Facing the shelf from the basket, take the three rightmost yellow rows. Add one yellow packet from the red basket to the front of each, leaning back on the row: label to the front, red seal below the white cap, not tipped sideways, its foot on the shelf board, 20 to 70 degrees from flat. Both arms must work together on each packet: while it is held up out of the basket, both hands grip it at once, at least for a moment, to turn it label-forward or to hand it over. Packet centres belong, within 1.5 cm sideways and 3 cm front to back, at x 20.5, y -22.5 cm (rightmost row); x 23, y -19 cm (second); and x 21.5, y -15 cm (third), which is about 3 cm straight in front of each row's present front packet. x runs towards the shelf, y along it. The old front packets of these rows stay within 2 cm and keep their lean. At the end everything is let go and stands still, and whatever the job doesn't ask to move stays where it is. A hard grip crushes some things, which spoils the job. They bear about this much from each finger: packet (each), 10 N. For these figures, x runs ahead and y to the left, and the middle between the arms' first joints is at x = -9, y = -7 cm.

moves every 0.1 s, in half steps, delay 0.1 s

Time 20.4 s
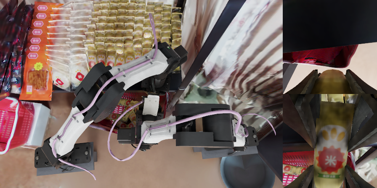C574 R514711308510553584599496490035 L515708313489597480598507481034

R498496495 L504492502501500498509
R497490492 L504492502
R497492492 L504492502
R496488489 L502494501
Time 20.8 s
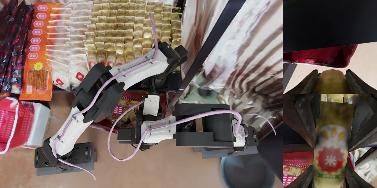C574 R514710308511552585599496490035 L515708313490598480598506481034

R493484486
R493486486
R492488488
R493488491
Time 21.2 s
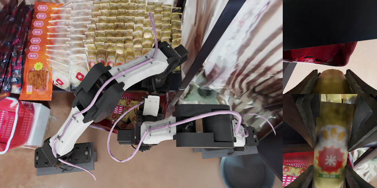C574 R514710308511552585599495490035 L515707313490597479598506481034

R493490491
R493490491
R493490491 L500502504
R492492492 L500504504
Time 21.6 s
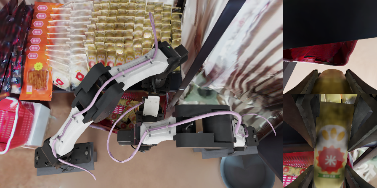C574 R514709308512552585599495489035 L515707312490597479598506481034

R493494495 L502504505
R493494495 L502504505
R494494498 L503504508
R494496498 L503506508
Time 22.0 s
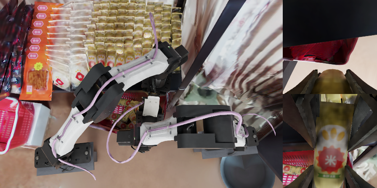C574 R514709307511553584599496489035 L515707312490597478598506480034

R496498498 L501506507
R496498500 L501506507
R496498500 L501506507
L501506507
R497498501 L501506507
R497498501 L503506508
R497498501 L503506508
L503504508
L503504508
L501504507
R497498501500500500519 L503504508
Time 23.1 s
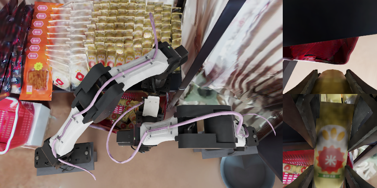C574 R514709307511553584599496489035 L515707312490597478598506480034

R497498501500500500519 L502504505
R499500502501502503512 L497502497
R509506508 L484498471486500507500
R514508508 L478496465483500510500
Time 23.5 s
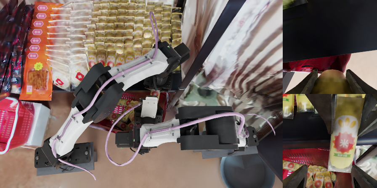C574 R512708305509554584600497492054 L518708317494599488598503480034

R512508507 L478496465483500510500
R510502498 L480494470483500508500
R509496489 L485490478486500507500
R506486472 L492482492491500505500
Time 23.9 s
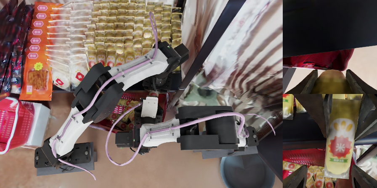C574 R512708306509554584600498491054 L516707315492598484598505480034

R503476458 L499474506495500502500
R494510463493496497500 L508470523502496501500
R499550478482496497500 L510472533506492501500
R506560492480498496500 L503488523505492504500
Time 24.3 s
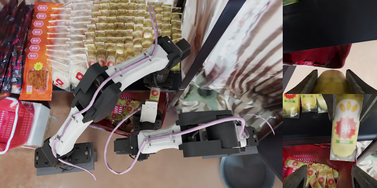C574 R510705301507553585600499492054 L518703317494599485598503481034

R504584495476496496500 L501496522508490506500
R498598495473492497500 L502498527512488507500
R492614494468490497500 L508496536517486505500
R492592494473492497500 L507498529513488506500
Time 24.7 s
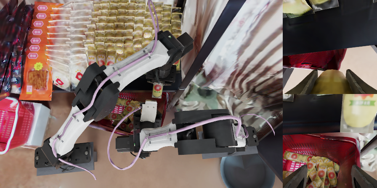C574 R510715301505561579600499494054 L521698322497600491599502485034

R485590494473490502500 L508498532515486504500
R484594491471490503500 L509500534517486505500
R486610492467488501500 L513498540520484504500
R491590492474490500500 L511500531516488503500
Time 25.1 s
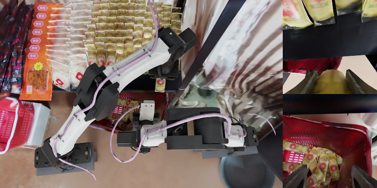C574 R508726302502569572600500497054 L523695327498600499600502491034

R487588490473488502500 L513500532518488503500
R484592491471488503500 L514500534519486502500
R484606491466488503500 L522494544524486500500
R491588492473490502500 L517498536520488500500
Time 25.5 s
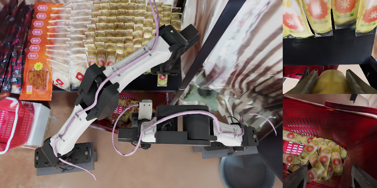C574 R507736302499576565600501500054 L524694331499600506600502496034

R484584491472488505500 L518502538521488502500
R473586491468486508500 L518506540521486502500
R475598493466486507500 L520506544523486501500
R479582493472488505500 L514508532519490502500
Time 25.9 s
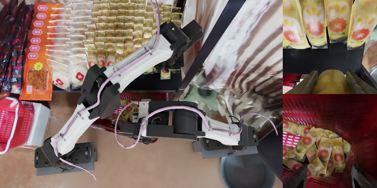C574 R506750303497584555600501503054 L527691338500599516600499503034

R480572491473488506500 L510510522514494502500
R479560489475488507500 L510510513510496502500
R478558491477490508500 L509512508507498503500
R486554492479490504500 L507512505506498502500
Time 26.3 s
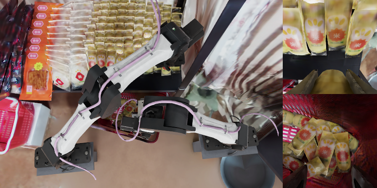C574 R505760303495589545600503506054 L527691340499598521600499506034

R491548490481492503500 L507512503
R493542491484492502500 L507512503
R494538489486492503500 L506514501
R496538489486492503500 L504512500
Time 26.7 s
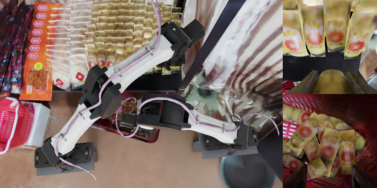C574 R504764304493591540600504507054 L528691341499597523600499507034

R498538490486494503500 L502510501
R498538490486494503500
R498532490488494502500 L499496502
R498524488491494501500 L499494502
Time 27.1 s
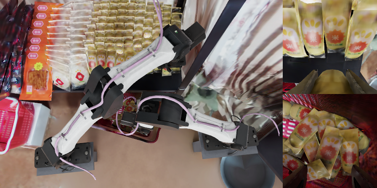C574 R503768304492593537600505508054 L528693341498597523600501507034

R498520488491496501500 L499494502
R500518489491496501500 L500494500
R502518490491496501500 L500496500
R505518489494496499500 L500494500
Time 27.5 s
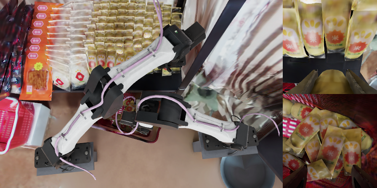C574 R502768304491593535599506509054 L529693341498597523600500507034

R504516491494498499500 L500496500
R502510494 L500496500
R497504497 L500496500
R496500500 L500496500
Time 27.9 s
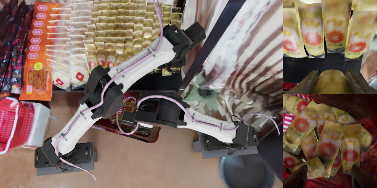C574 R503771303491594532599506510054 L529693341498597523600500507034

L500496500
L500496500
L500496500
L500496500
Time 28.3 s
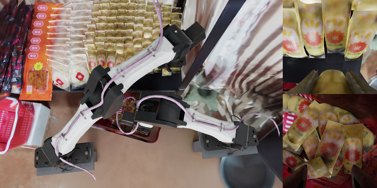C574 R503770303491594532599507510054 L529693341498597523600500507034

R501510503503512499500 L504510502
R498520504503522499500 L507526503498500499500
R498532506503536499500 L511540505
R504538506504546495500 L512556503495500502500
R510540507505552493500 L509562504494500504500
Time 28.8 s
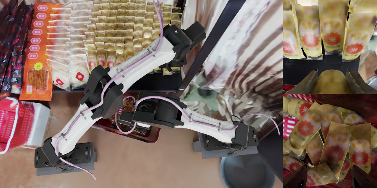C574 R500774304492594533600509500054 L530693342499597524600499507034

R515538504506554492500 L505560504492500503500
R522524501506540492500 L503542503
R524520500504526491500 L506524501
R524516500503514493500 L504520500
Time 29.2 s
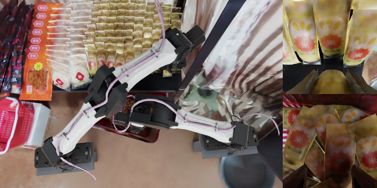C574 R498780305499594534597509479054 L530699342498597523600501507034

R519520502505508493500 L503522497
R516518503505506493500 L503522497
R514516504504504495500 L501522498
R511514505504502495500 L497520497
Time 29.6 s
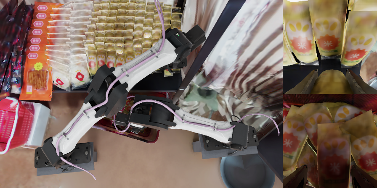C574 R500784305501594534597508475054 L531700342499597523600499507034

R511512505504502495500 L496514498
R507510505504502495495 L497504501
R507506505504502495495
R507502503504502495495 L496502500
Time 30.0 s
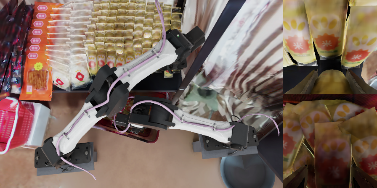C574 R500786305502594534597507475051 L531702342499598522600500507034

R512500503504502495495 L496502500
R514500502504502495495 L496502498
R514500502504502495495
R514500502504502495495
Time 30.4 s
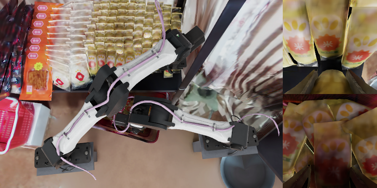C574 R499786305501594534597508475044 L531702342499598521600500507034

R513500501504502495495
R513500501502500494495
R511500500502500496495
R509500499501500498495
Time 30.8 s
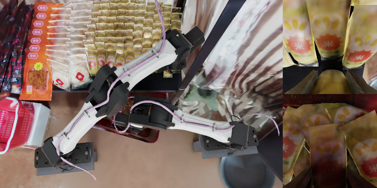C574 R500786306503593536596507474038 L531702342498598521600500507034

R505500498501500498495
R503500499498500499495
R503500499498500499495
R503500499498500499495
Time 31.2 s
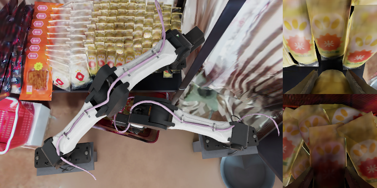C574 R501786306503593536596507474034 L531702342498598521600500507034

R502500496498500499508
hold
hold
hold
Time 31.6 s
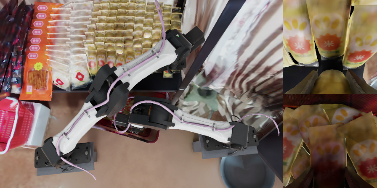C574 R501786306503593536596507474034 L531702342498598521600500507034

R483480508502500505500 L499498502502500501514
R462460516504500511500 L500498500502500501508
R464452524506500511500
R461448531510500513500
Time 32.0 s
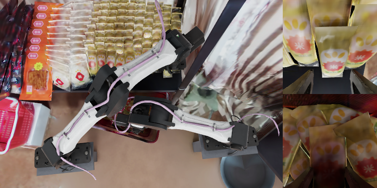C574 R502785306504593536596506474034 L531702342498598521600501507044

R456428536512500514500 L503468503504500495500
R459414535514498513500 L505440504508500492500
R467394521518496510500 L501414498508500492500
R475382509520494509500 L498386495508500491500
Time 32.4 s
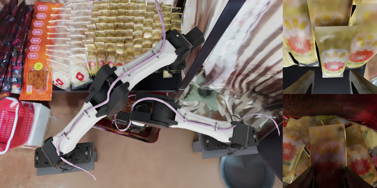C574 R503779308505592538596506473034 L530702341498598521600501507043

R483380499524494504500 L492392483502502490515
R486386492527492503500 L483414473496504489515
R486400492527494503500 L478446465488506493509
R494400493528494501500 L477478453478508495500
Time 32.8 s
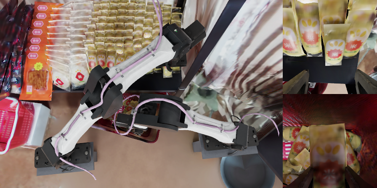C574 R505764306505589546597506478034 L529691340500598521600498506057

R497396497529496499500 L481494453474510495500
R497400497529496499500 L483496453474508495500
R494396498528496501500 L484490452474508495500
R501394498529494499500 L485484450473508493500
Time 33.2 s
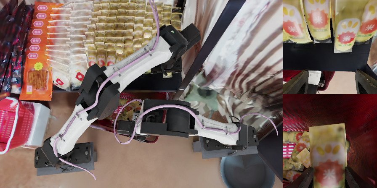C574 R508752304507583556598504482034 L525694333499600509600501502057

R505398498527496498500 L484482452473508493500
R504394500527494498500 L483484449472508494500
R504392500528494497500 L483486449469508495500
R508398501526494496500 L483486449471506496500
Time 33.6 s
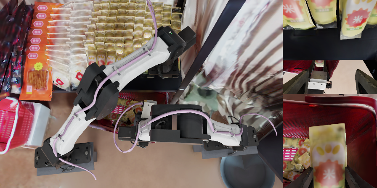C574 R511739302508576564599502485034 L522696327499600497600501498057

R508394506526494496500 L482484446469506495500
R512396507526494496500 L480486446469506495500
R511400509524494495500 L482482446472506494500
R503424508520496500500 L489474460479504493500
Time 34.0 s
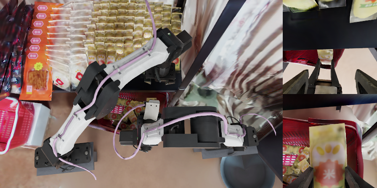C574 R514726302510569572599498488034 L519699320497599484600503494057

R501434509517496501500 L494472465483502493500
R501440509515496500500 L496474470484502491500
R499438508515496500500 L494476469483502493500
R493440506514496504500 L495478472485502494500
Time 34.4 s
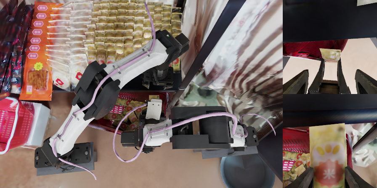C574 R517719303511564576599495490034 L518700316496597476600502492057

R493446506512496503500 L498476475488500493500
R491452505511496505500 L495478476489500495500
R491456505511496505500 L496476479490500493500
R492458503509496504500 L500474480490500493500
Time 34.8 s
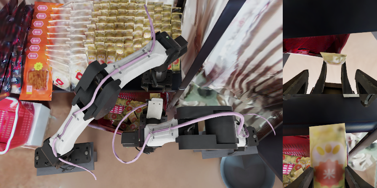C574 R518714303512561579599493490034 L517701314496596472600501490057

R492458503508496506500 L500474480490500493500
R490460502508496506500 L501474483492498494500
R488466502508496508500 L498474484492498494500
R486472503508496508500 L497474486493498495500
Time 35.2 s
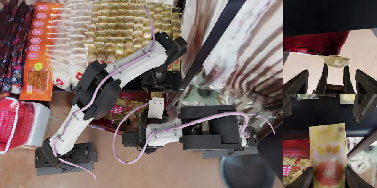C574 R519712304512559580599492491034 L517701312497595470599500490057

R484474502506498507500 L498474488493498495500
R484474502505498509500 L499472491495498496500
R482474501505498509500 L499470491495498496500
R482478501504498511500 L499472493497498497500
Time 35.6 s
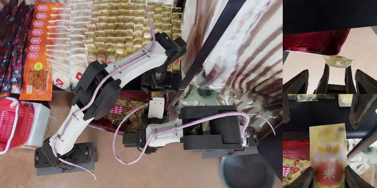C574 R519711304512558580599492491034 L517701312497595468599500490057

R485484500503498508500 L500478496
R489492500 L501488498
R494498499
R494500499
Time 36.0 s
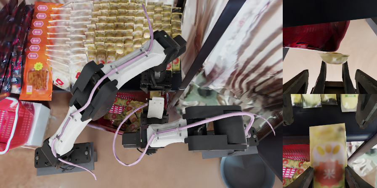C574 R518708304509557582600495492034 L517697311499594467599498490057

R494500499 L503504503
R496500500 L503504503
L503504503
L502506501
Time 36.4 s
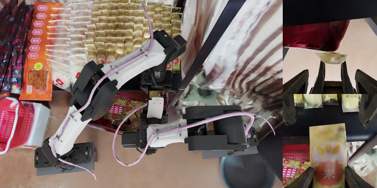C574 R517708304509557582600496492034 L517697311499594467599498490057

L500506500
L500506500
L500506500
L500506500
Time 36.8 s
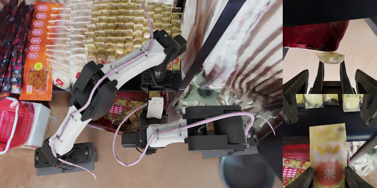C574 R517708304508557582600497492034 L517697311499595467599498490057

L500506500
L501526494
L501542487
L500548485502500501500
L502548486
L507538488
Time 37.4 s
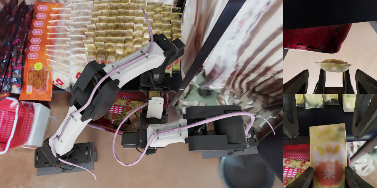C574 R517708304508557582600497492034 L516702310498594466600499490057

L511530490
L510518491
L508514492
L506514492
